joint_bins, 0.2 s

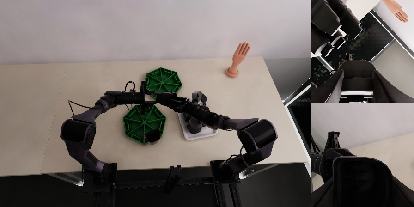R joints 27 94 -28 -35 -61 58, 295 -37 237, 55 83 -5, 61 -44 -65, 60. L joints -17 95 -53 -91 58 -8, 313 34 227, 20 -94 -28, 69 -7 72, 39. Camera -178 41 1010, 50 0 -86, -1 -100 -1

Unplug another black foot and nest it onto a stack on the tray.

127 128 128 128 128 128 117 128 129 128 128 128 128 69
